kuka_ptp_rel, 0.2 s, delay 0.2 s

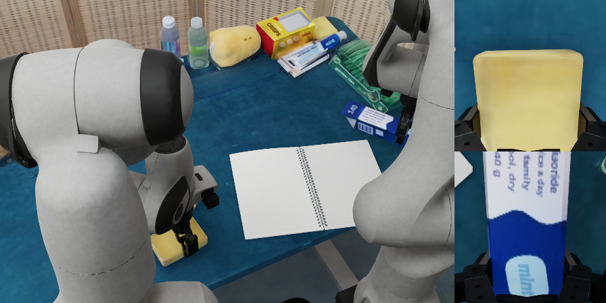R joints -21 21 -15 -139 14 158 -130, 380 -552 32, -1 1 -100, 59 -81 -1, 51. L joints -10 10 -12 -164 19 173 -5, 306 92 22, 0 0 -100, -99 -15 0, 70. Camera -308 234 1042, 60 -25 -76, -39 -92 0

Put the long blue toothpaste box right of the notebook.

R: PTP_REL {A1 0.02, A2 0.06, A3 -0.01, A4 0.05, A5 0.07, A6 0.04, A7 -0.04}
L: GRIP(50.0)
